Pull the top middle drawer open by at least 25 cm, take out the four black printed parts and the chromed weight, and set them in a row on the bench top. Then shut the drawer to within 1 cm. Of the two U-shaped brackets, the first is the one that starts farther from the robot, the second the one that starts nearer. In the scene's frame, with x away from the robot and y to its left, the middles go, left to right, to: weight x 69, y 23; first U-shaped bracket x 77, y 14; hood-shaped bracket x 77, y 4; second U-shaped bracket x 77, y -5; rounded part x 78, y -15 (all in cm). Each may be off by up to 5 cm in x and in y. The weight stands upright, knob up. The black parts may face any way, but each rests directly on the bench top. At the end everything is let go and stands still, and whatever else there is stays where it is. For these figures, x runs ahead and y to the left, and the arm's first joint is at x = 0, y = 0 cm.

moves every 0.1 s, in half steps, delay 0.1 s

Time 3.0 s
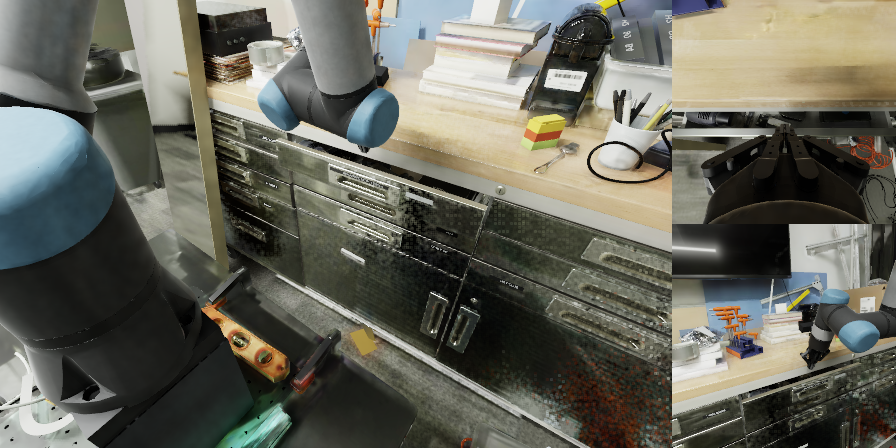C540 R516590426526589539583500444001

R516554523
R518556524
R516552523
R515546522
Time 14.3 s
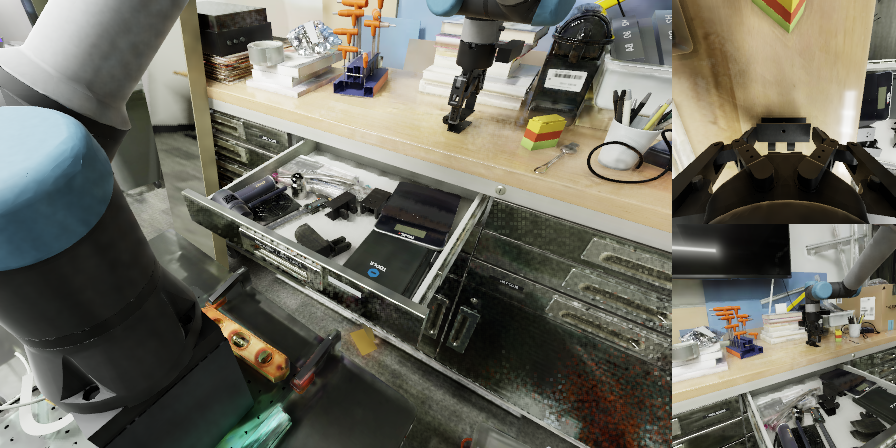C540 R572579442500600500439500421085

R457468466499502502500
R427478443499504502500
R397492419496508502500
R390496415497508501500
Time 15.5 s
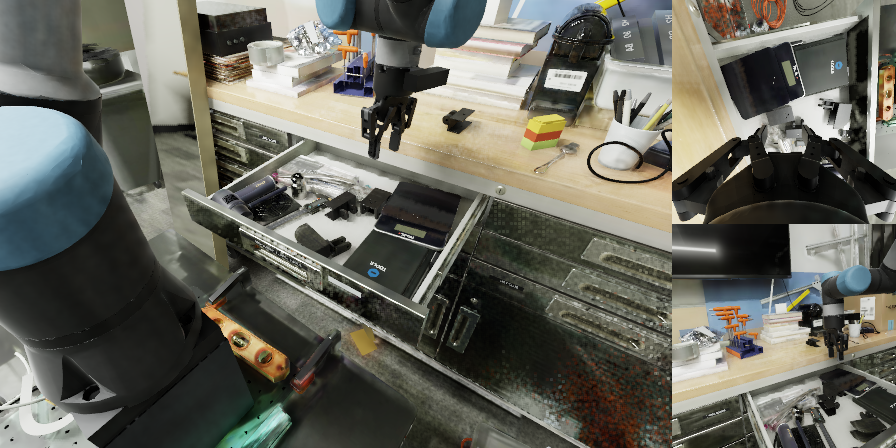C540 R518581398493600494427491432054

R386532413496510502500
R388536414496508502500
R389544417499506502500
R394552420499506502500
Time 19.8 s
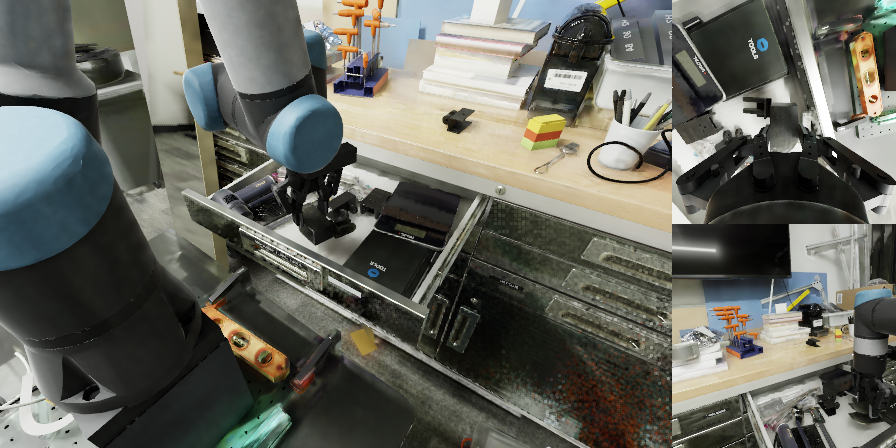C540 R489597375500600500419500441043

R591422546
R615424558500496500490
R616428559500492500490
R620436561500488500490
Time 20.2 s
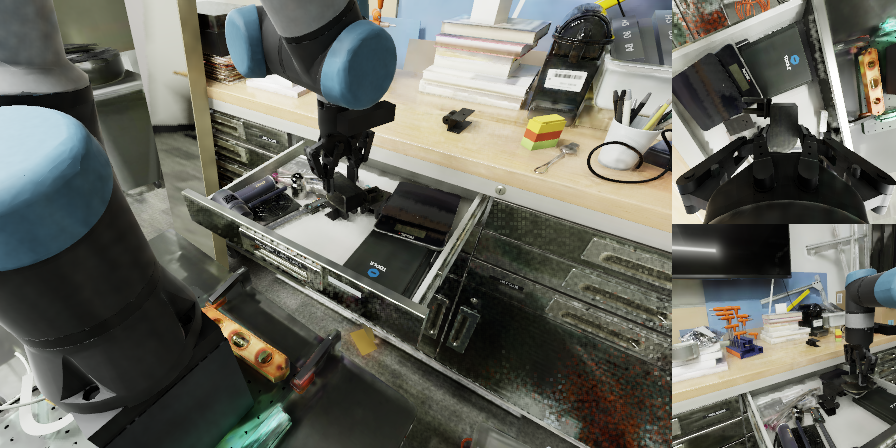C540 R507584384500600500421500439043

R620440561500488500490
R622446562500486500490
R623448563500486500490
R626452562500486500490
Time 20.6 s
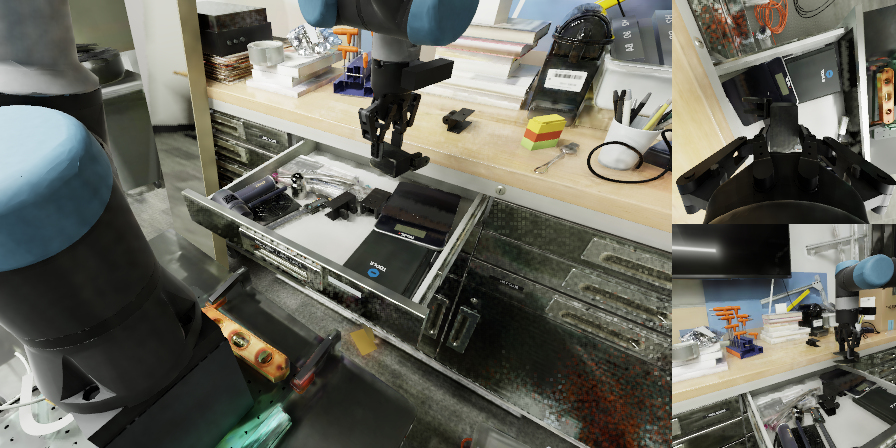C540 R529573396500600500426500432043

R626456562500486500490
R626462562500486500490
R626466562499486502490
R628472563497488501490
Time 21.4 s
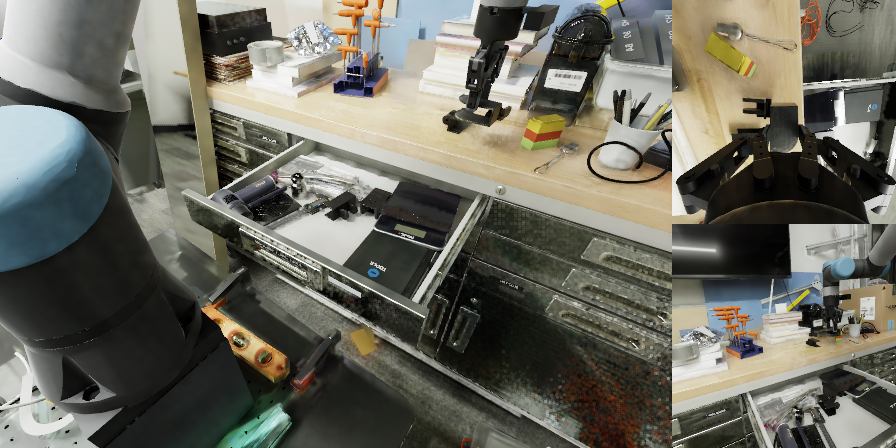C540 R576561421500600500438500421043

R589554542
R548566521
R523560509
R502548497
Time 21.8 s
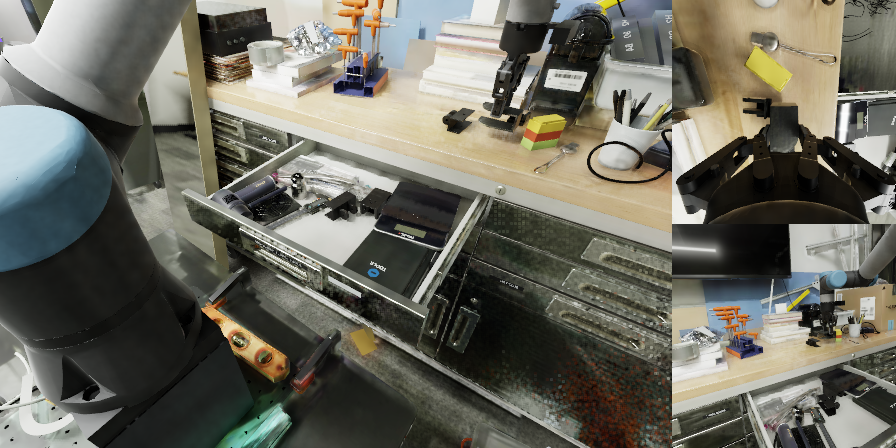C540 R587571426500600500439500421043

R502542497
R502526497
R502514497
R502506497499500502514
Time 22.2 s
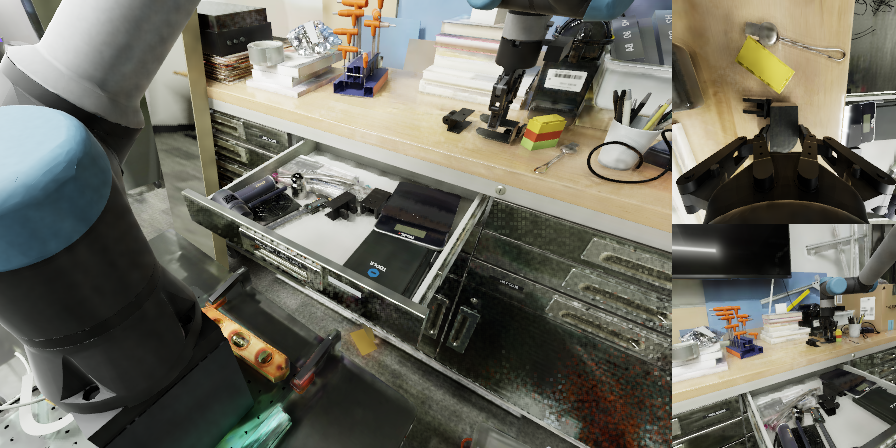C540 R587575426500600500439500421043

R500504496499500502510
R502504497500500500518
R502504497500500500514
R501500498500500500507
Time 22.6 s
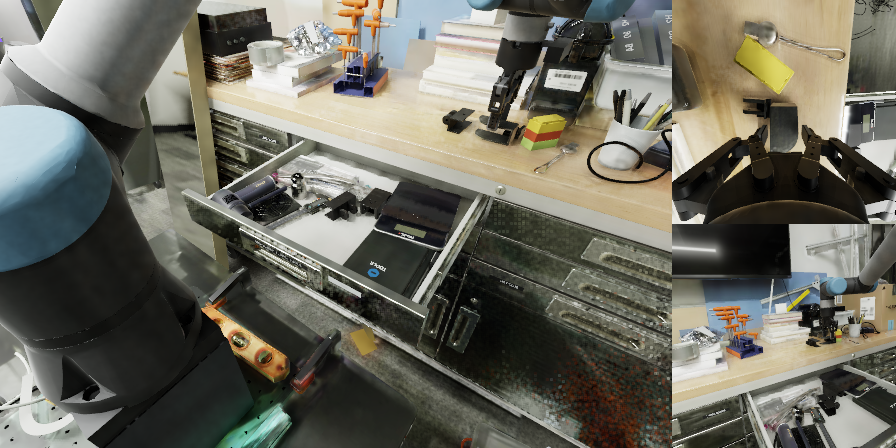C540 R587576426500600500439500421060

hold
hold
hold
R494484499
R486468496
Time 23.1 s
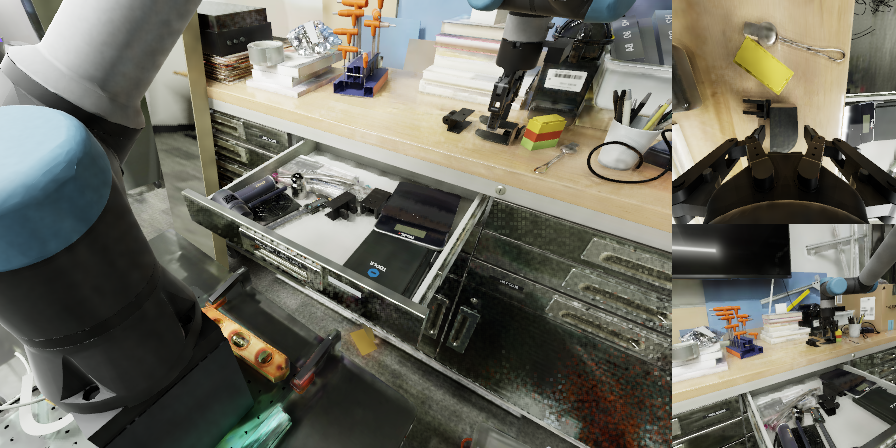C540 R587575426500600500439500421061

R447464483
R411470474500498500500
R378484463500496500500
R369492463501494498500
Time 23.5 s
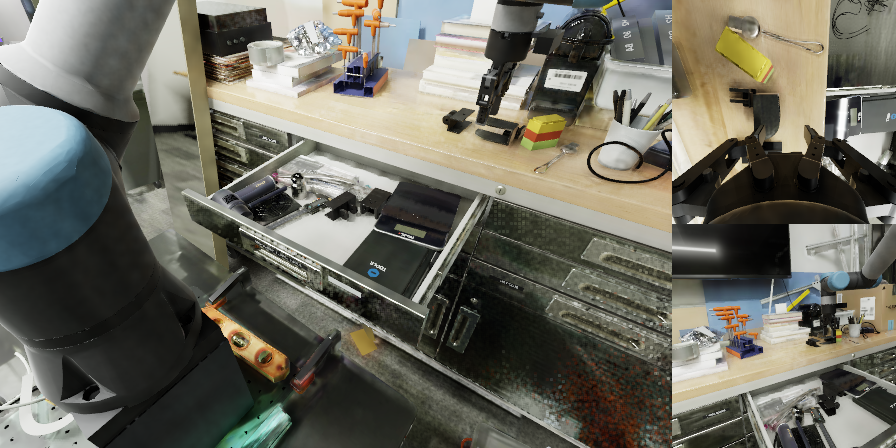C540 R574570421499600499440499420061

R364508460
R364514463501494498500
R367528462500494500524
R369536463500494500524
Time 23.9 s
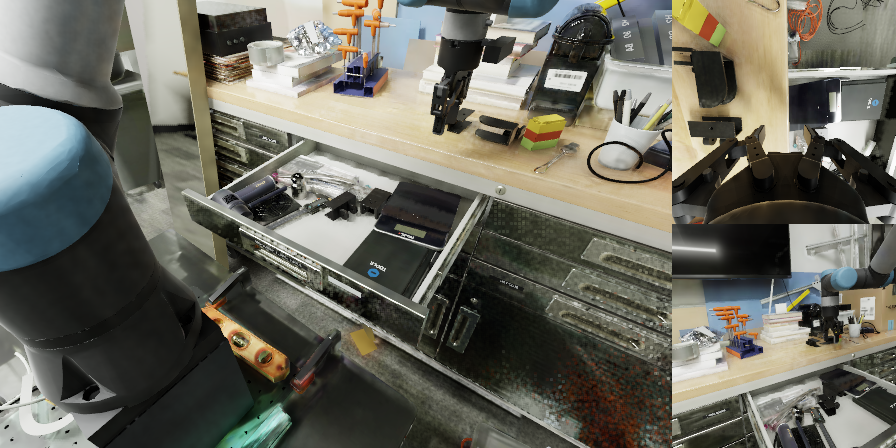C540 R549574413500600500443499418061

R377556465500494500524
R382568468501494498511
R404590474
R420602479
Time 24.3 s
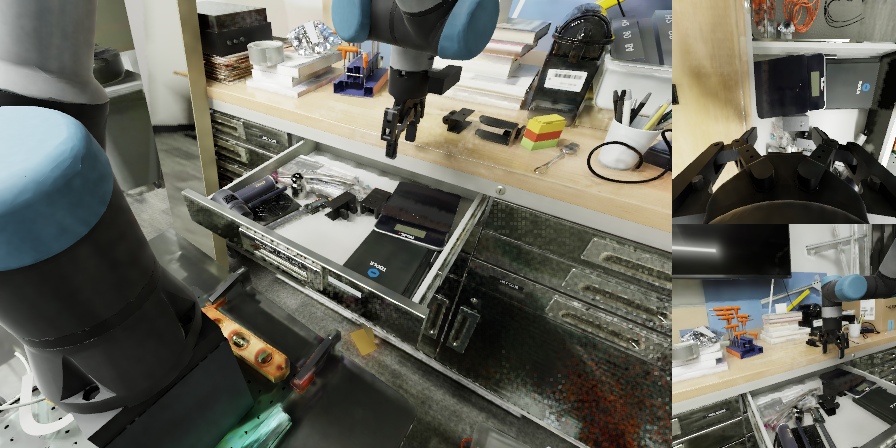C540 R528586406500600500445500416085

R451596488
R471582495
R491546499
R493520500
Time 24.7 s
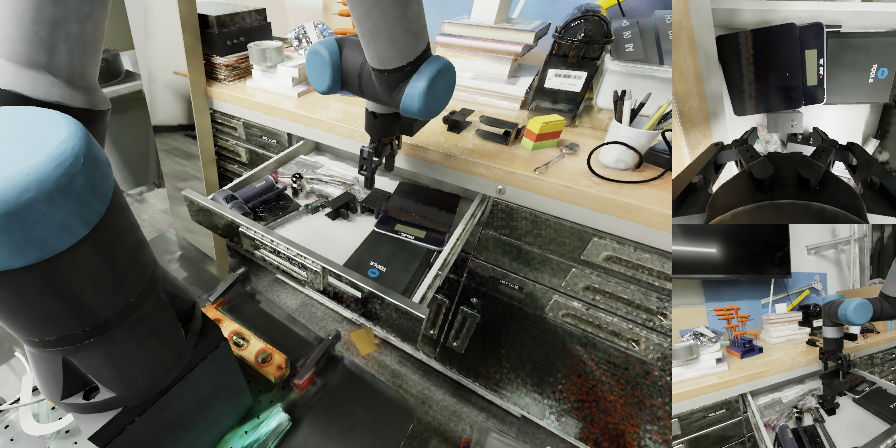C540 R522602405500600500445500416085

R495500501
R496500500
hold
hold
hold
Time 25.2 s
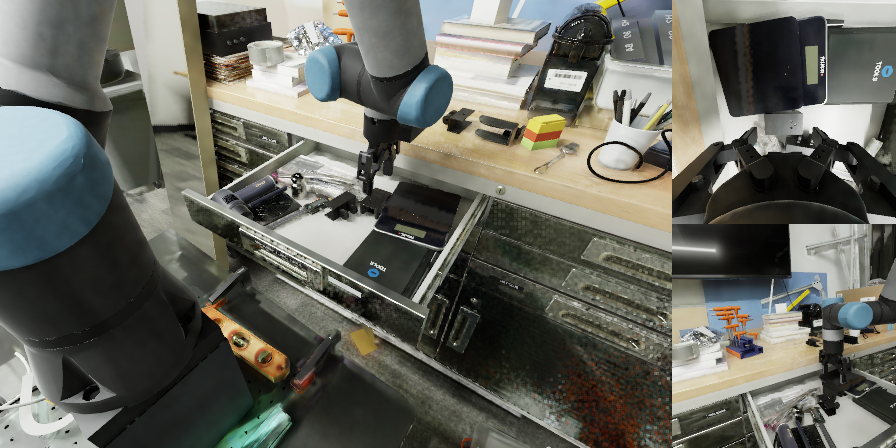C540 R521602404500600500445500416085

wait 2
R501522503
R500544504
R498556503
R499552502
R502544501
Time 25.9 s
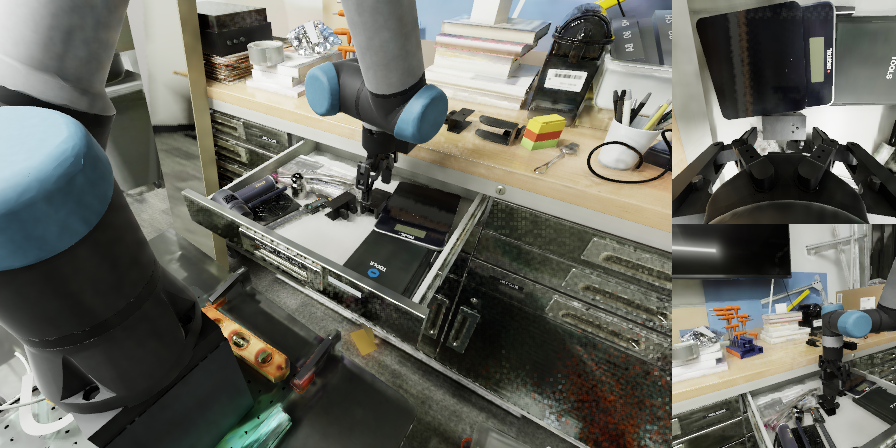C540 R521610405500600500445500416085

R502540501
R502524501
R500512500
R502500501500500500491
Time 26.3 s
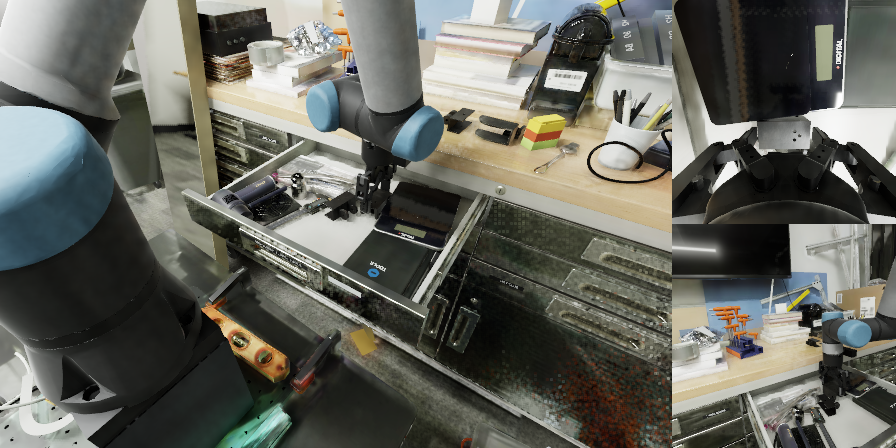C540 R521614405500600500445500416085

R502496501500500500491
R502496501500500500482
R502496501500500500490
R502498501500500500460
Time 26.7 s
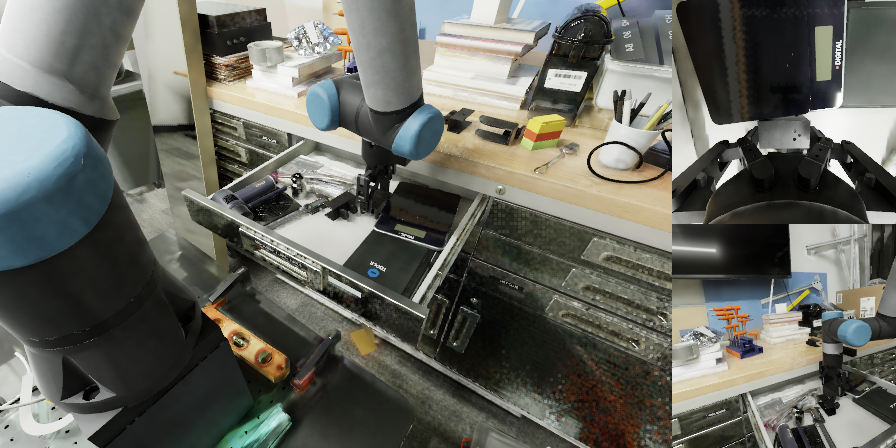C540 R521614405500600500445500416072

R500494500500500500460
R500478500500500500460
R500456500500500500460
R500438500
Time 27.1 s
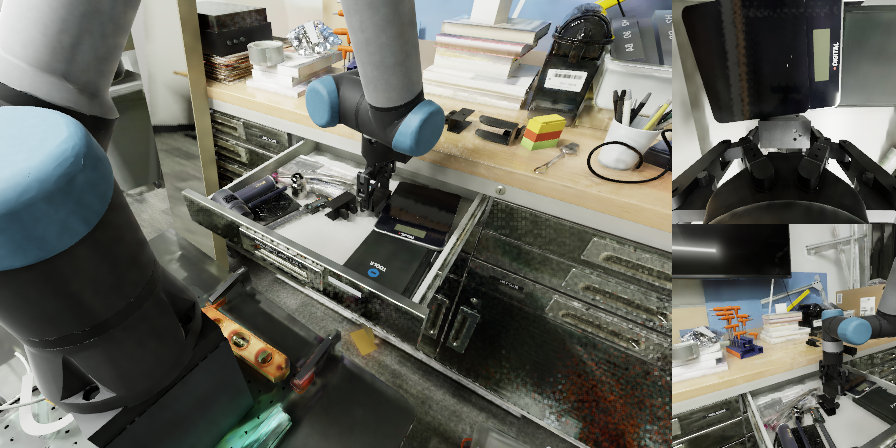C540 R521610405500600500445500416072

R500432500
R500454500
R500480500
hold
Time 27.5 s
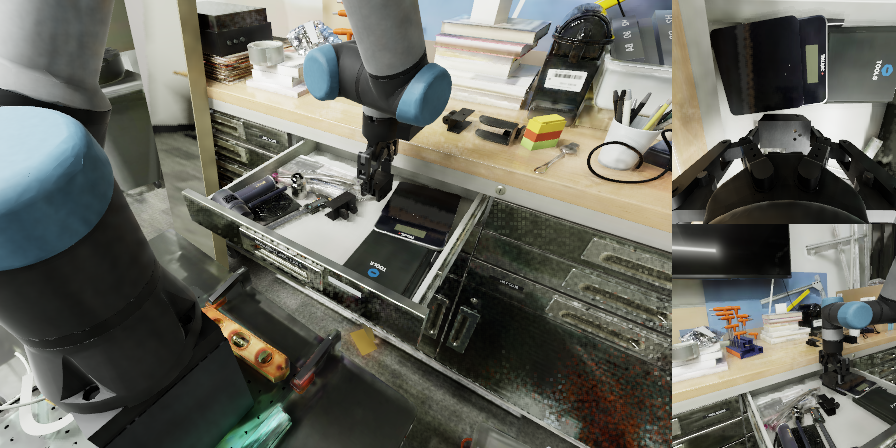C540 R521601405500600500445500416072

hold
R501470503
R502440504
R512398519
R520378530
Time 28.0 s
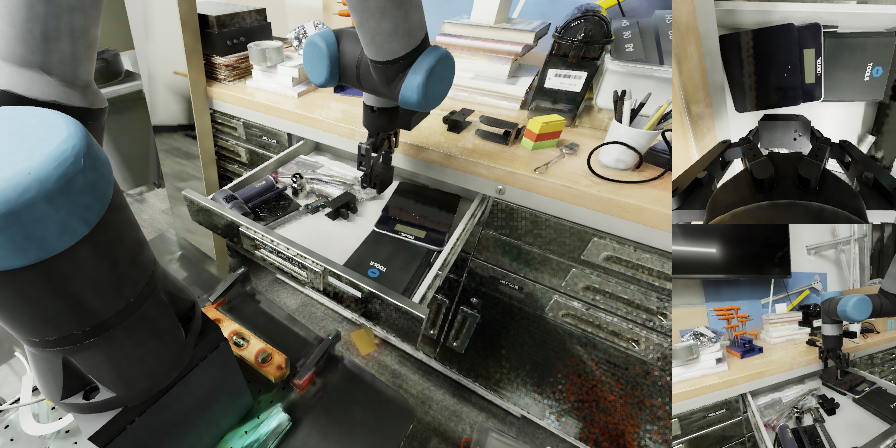C540 R522592406500600500445500416072

R535372555
R545382570
R558408594
R564426604
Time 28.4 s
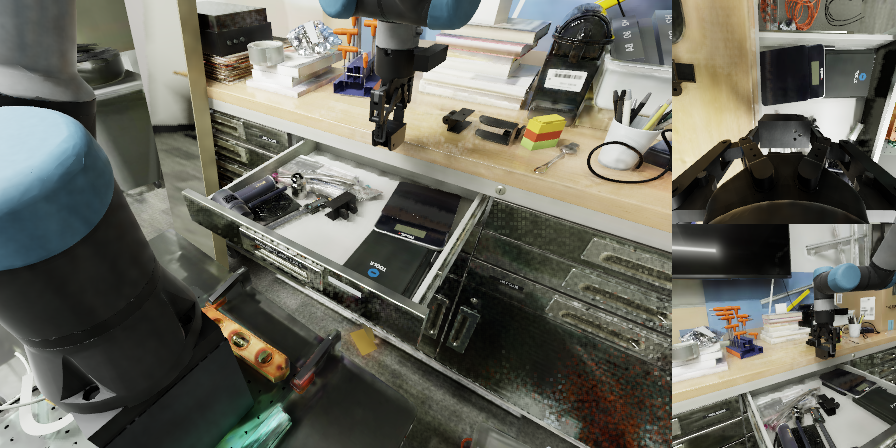C540 R529571418500600500445500416072

R571454616
R575470618
R576496620
R574510619
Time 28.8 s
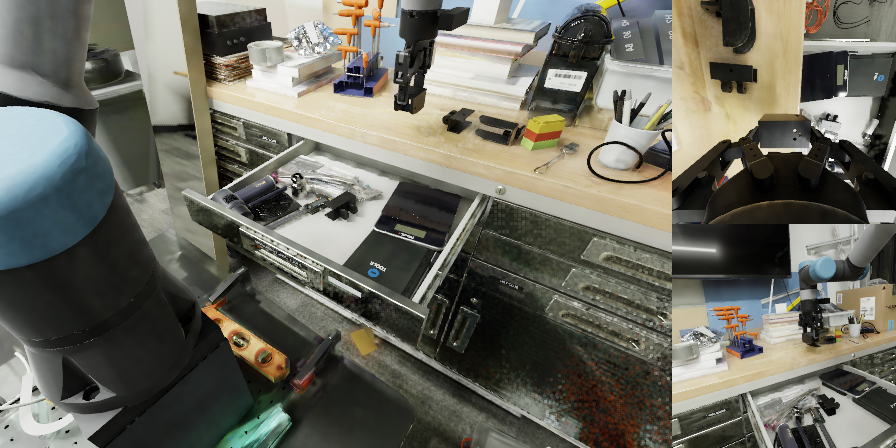C540 R543563439501600500445501416072

R564532604
R554542590
R531552550
R514552524
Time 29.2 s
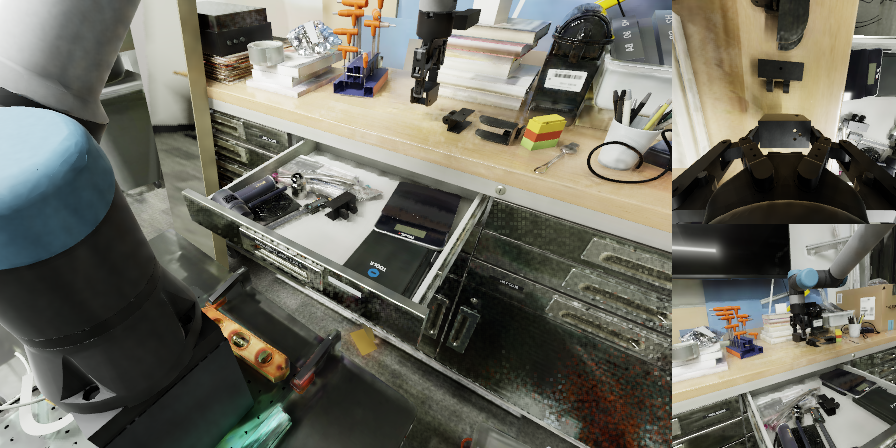C540 R553569456501600500445501416072

R501546503
R500540500
R498526499
R498518499
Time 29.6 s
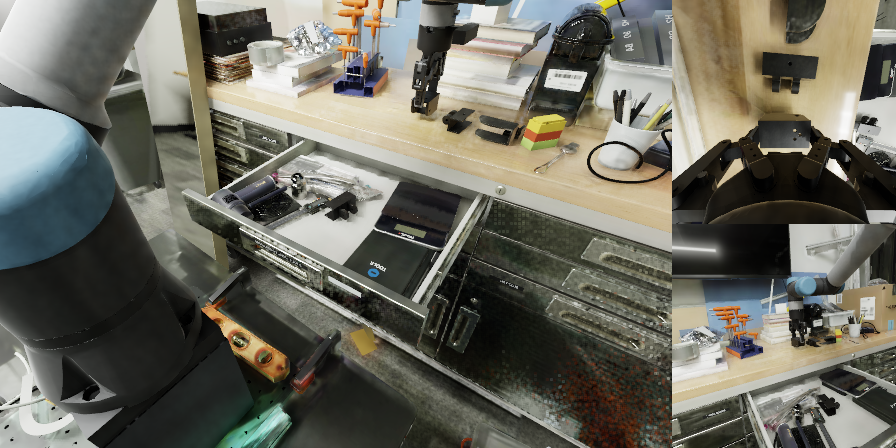C540 R553575456501600500445501416072

R498510499499500502514
R500508500499500502506
R500506500499500502513
R500506500500500500509
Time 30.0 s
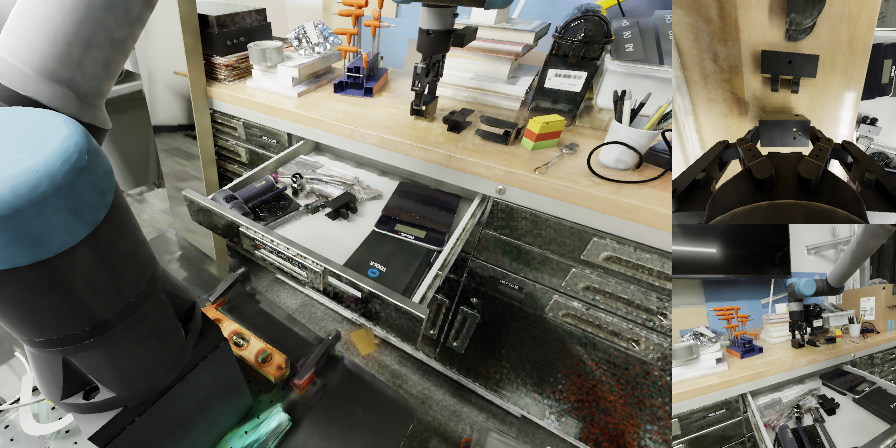C540 R553576457500600500445500416079

R501504498500500500506
hold
hold
hold
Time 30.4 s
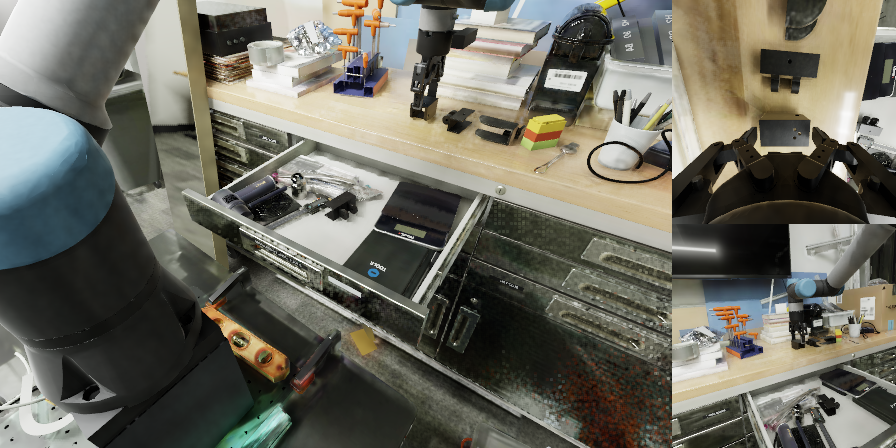C540 R553576456500600500445500416085

hold
R498484496
R493466492
R469466461500502500500
R446478434500506500500
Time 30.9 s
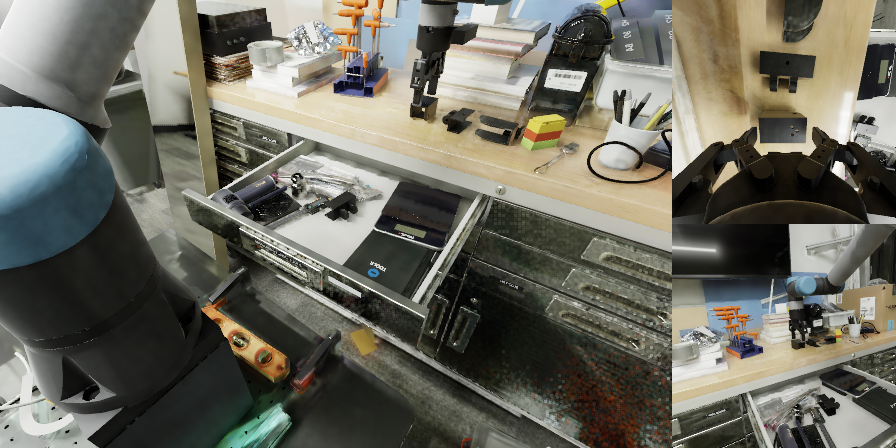C540 R551573454500600500445500416085

R421496405500508500500
R414504397501510498500
R410514392501512498500
R412520393501514498500
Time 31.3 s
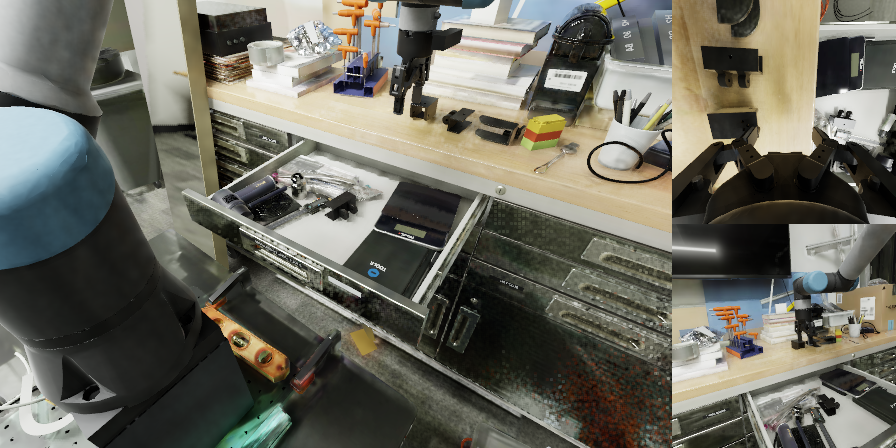C540 R536574436500600499441499420085

R414528394500514500500
R414536394501514498500
R416546398501512498500
R418554399503512499500
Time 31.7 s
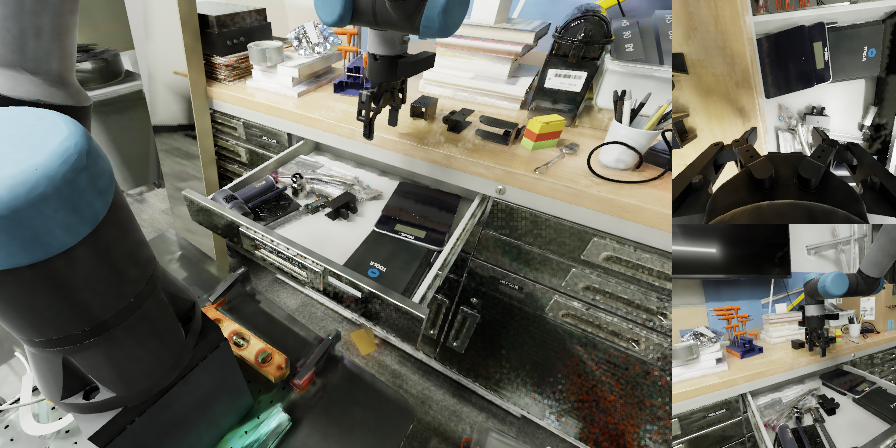C540 R519582417500600499434499425085

R428568409502510501500
R434580418501510498500
R457580447
R474572469
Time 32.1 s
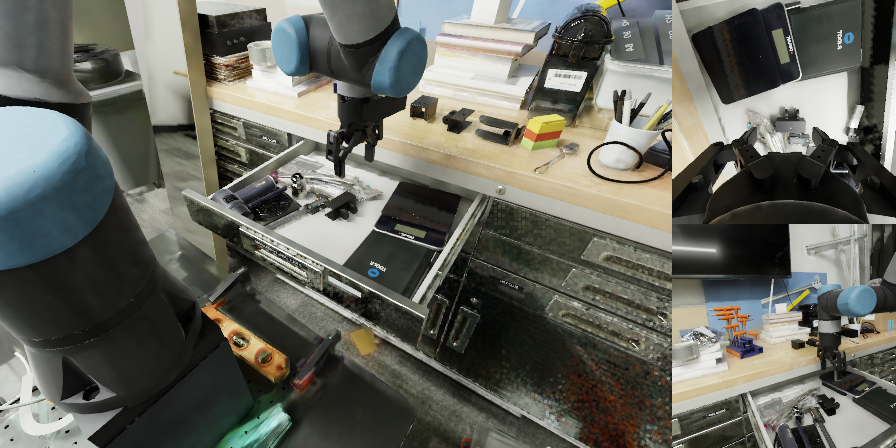C540 R507596402500600500430500429085

R493542492
R499518495
hold
hold
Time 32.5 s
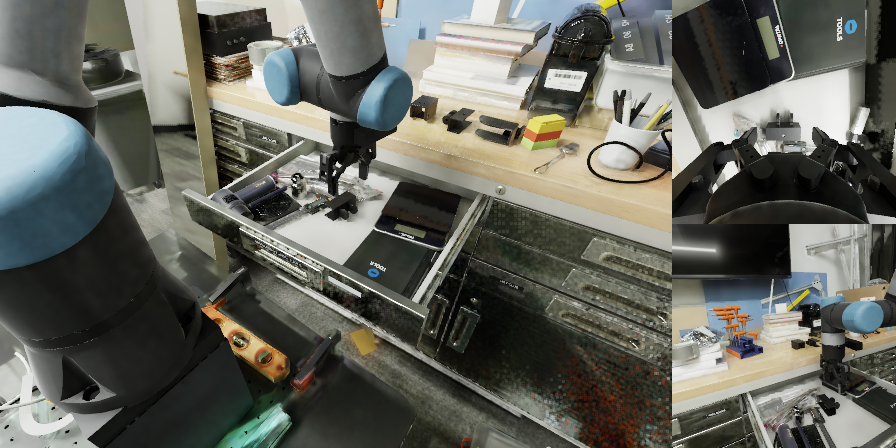C540 R506601401500600500430500429085

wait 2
R501518498500500500466
R502536497500502500466
R502550497500502500467
R500548496500500500482
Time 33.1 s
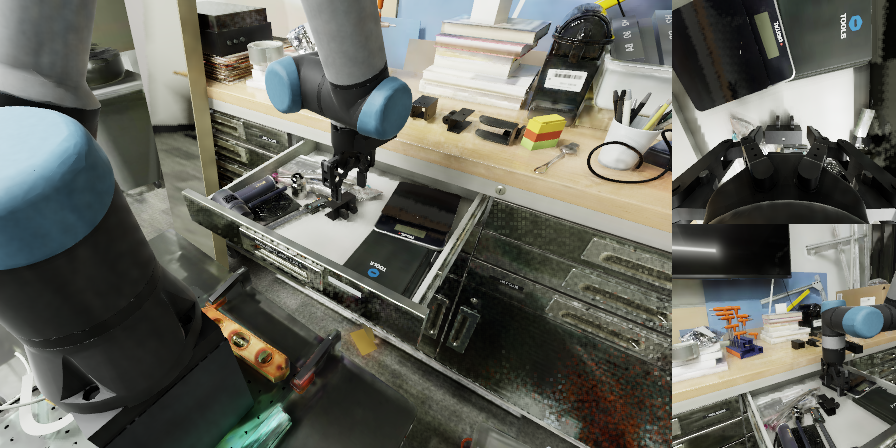C540 R506606400500600500429500429053

R499542497
R499538497
R500534500
R502530501
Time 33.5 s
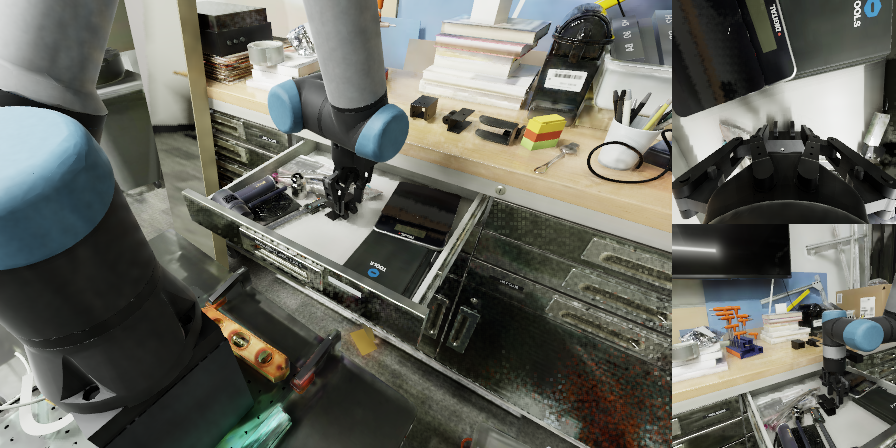C540 R506614400500600500430500429051

R502518501
R502506501
R502498501500500500490
R502496501500500500490
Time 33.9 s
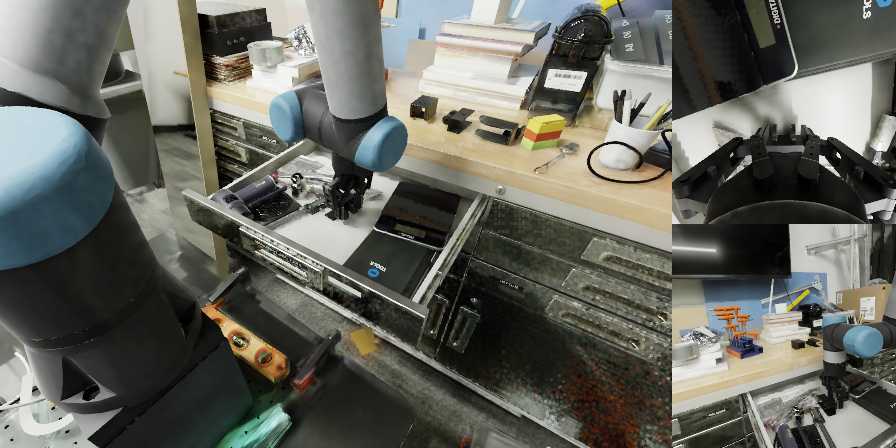C540 R506616400500600500430500429050

R502494501500500500480
R502494504500500500489
R501494503500500500460
R503496502500500500465
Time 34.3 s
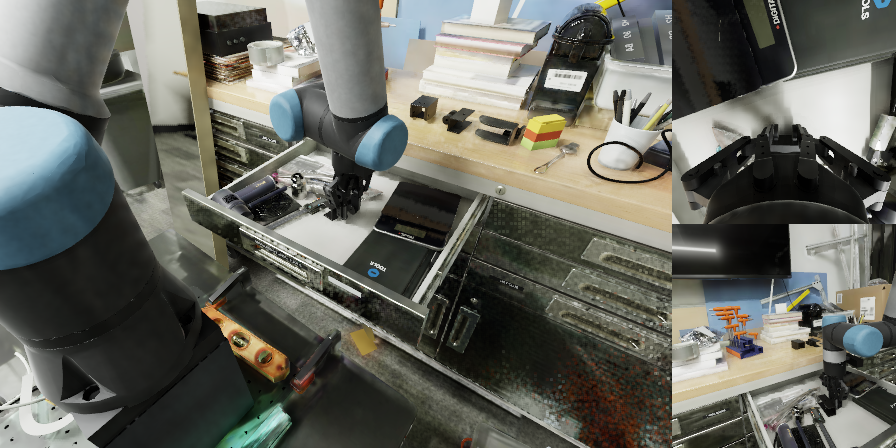C540 R506616400500600499430499429035

R502476501501500498465
R501456503501500498465
R501434503
R501428503
